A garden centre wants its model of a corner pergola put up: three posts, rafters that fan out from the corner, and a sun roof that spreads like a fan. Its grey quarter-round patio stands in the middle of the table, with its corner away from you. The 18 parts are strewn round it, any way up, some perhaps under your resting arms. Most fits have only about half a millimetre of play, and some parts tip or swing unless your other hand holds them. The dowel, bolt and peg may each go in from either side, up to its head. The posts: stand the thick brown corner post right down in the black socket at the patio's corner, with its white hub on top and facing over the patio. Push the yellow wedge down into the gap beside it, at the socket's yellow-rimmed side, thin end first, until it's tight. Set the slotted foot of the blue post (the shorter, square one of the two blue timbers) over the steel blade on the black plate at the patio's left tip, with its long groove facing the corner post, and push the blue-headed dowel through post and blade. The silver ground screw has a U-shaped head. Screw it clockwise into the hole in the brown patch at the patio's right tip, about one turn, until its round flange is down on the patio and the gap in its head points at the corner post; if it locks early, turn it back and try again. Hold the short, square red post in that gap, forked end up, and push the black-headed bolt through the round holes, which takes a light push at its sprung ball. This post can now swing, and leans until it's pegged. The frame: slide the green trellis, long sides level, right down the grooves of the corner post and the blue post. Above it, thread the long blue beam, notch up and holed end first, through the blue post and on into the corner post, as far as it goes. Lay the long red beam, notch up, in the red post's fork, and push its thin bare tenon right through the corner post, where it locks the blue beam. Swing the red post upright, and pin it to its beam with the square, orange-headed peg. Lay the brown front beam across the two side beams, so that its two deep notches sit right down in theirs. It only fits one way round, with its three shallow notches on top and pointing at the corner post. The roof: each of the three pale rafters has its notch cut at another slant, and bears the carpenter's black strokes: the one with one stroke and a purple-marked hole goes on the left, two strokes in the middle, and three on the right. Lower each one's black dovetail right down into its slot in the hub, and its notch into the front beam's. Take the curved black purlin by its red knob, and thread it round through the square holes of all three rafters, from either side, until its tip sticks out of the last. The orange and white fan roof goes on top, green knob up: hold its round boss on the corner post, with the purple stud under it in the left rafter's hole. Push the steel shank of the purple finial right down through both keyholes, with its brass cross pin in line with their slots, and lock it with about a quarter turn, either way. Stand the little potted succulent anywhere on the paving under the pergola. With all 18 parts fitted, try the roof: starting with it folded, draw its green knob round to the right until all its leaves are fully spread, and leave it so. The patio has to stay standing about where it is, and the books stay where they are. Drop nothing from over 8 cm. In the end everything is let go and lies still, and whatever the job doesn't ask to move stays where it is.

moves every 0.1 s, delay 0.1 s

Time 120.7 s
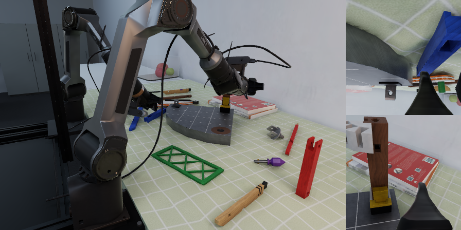C520 R562550450548527583588490453043 L476576472532571563411500546030

hold
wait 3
R501502499
R501507498499501501500
R501509498
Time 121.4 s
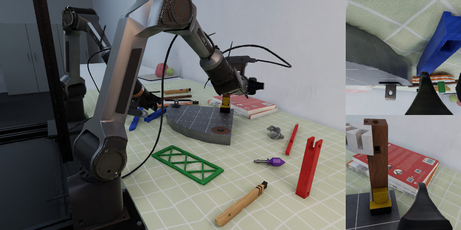C520 R562550451548527584588490453043 L476576472532571563411500546030

R501509498
R501509498
R500509498
R500509498
R500509498
R500510498
R500510498
R500509499
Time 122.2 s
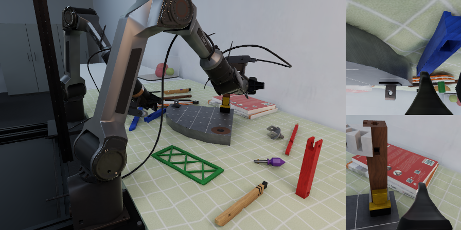C520 R562549451548526584588490453043 L476576472532571563411500546030

R500509499
R500509499
R500509499
R500509498
R500509499
R500508499
R499508499
R499508499
R499508499
R499508499
R500508499
R499508499
R499506499
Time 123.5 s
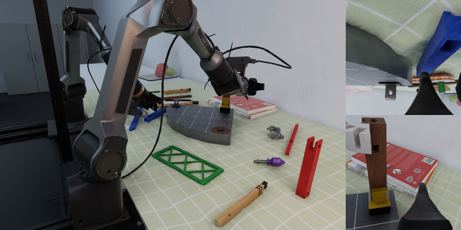C520 R562551450548527583587490453043 L476576472532571563411500546030

R499504499
R500503500
R500503500
R500503500
R500503500
R500503500
R500503499
